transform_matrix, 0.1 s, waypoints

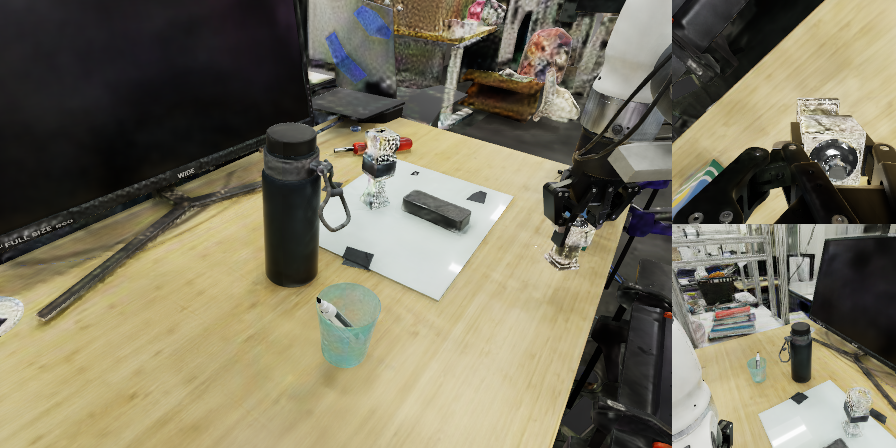R 299 -68 91, -1 1 -100, 71 71 0, 38. Camera 306 589 454, 44 -71 -55, -83 -56 5
matrix: -0.707 0.707 -0.006 0.299 0.707 0.708 0.011 -0.068 0.012 0.003 -1.000 0.091; gripper: 0.038

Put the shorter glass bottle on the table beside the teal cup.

matrix: -0.713 0.701 -0.003 0.295 0.701 0.713 0.004 -0.069 0.005 0.000 -1.000 0.097; gripper: 0.000
